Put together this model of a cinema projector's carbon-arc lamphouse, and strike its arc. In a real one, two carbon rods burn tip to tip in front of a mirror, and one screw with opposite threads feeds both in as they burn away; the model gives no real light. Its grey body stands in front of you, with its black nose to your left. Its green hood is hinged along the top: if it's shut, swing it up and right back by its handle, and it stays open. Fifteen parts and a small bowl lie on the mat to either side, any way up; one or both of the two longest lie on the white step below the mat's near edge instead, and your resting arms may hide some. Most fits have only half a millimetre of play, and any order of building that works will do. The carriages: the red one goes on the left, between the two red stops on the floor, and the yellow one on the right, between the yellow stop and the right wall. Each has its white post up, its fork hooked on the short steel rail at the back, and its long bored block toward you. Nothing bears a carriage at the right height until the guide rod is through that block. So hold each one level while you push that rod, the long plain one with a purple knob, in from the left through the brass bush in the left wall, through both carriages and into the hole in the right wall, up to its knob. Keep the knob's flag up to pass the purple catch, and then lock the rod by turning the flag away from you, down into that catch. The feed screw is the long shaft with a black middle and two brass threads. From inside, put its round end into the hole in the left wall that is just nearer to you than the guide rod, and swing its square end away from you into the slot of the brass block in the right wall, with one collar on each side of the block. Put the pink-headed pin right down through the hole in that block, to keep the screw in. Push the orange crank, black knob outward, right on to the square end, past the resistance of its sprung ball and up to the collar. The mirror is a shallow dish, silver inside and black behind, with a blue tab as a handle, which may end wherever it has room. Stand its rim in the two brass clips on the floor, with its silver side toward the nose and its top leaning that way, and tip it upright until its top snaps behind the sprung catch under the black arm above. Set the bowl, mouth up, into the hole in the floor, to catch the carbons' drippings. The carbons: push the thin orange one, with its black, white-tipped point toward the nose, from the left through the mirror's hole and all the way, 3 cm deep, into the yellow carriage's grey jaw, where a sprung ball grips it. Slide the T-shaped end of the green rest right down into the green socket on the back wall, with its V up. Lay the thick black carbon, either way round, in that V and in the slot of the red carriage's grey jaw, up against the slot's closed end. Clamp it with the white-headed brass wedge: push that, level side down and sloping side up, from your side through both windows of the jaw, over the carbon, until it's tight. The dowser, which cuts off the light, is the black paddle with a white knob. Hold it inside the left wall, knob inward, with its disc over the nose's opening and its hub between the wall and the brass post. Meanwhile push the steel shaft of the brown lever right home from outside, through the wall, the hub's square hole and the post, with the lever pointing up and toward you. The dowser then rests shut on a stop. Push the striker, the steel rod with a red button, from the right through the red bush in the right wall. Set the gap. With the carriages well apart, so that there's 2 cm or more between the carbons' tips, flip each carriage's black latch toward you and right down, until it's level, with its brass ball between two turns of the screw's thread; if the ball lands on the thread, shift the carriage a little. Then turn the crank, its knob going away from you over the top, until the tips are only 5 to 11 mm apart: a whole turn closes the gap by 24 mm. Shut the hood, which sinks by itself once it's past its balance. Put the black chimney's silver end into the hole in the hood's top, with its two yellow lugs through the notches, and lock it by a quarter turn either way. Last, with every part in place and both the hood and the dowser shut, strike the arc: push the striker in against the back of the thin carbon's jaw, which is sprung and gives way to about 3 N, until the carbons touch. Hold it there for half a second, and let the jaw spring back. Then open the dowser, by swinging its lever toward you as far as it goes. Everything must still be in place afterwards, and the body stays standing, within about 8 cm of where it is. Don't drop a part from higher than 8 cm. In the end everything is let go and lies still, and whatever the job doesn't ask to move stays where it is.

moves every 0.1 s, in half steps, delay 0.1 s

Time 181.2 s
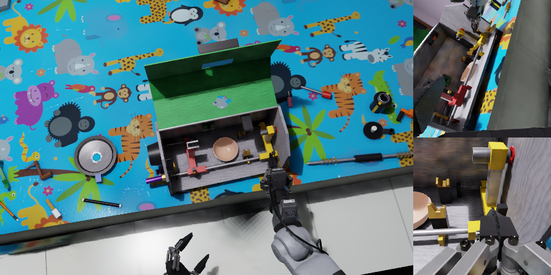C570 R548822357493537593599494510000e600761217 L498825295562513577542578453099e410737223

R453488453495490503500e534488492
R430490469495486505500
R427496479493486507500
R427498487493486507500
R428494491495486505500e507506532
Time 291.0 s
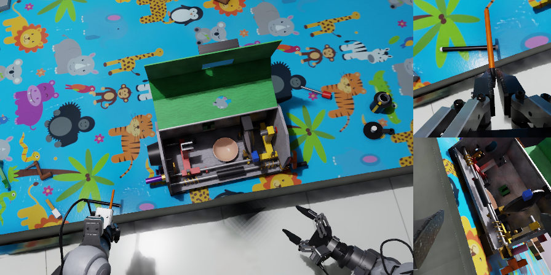C570 R556821312420509559526417548100e647730250 L435819307499587549599509487006e395710201

L554482503502516498494
L554482503502516498494e495494517
L564480503502522498494e494494521
L577476501504526499494
L550482503504516501494
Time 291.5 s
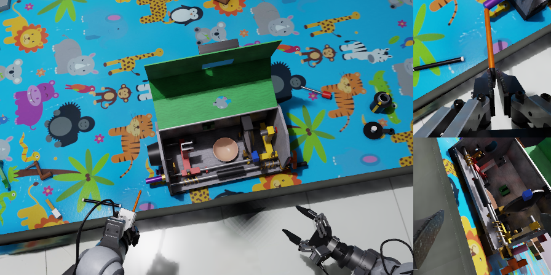C570 R556821312420509559526417548100e647730250 L450815307507587549595509469006e395710204

L555482502502516498494
L564478503502522498494
L579474502502524498494e499506526
L554480503504516499494e495498526
L554480503504518499494
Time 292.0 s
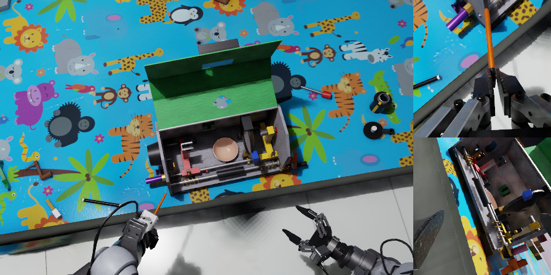C570 R556821312420509559526417548100e647730250 L463813306515587547589509456006e395712208

L563480501504522499494
L579476502507524497494
L553482501504516499494
L551484513504518499494e500502536
L560484529508526499494e501506551
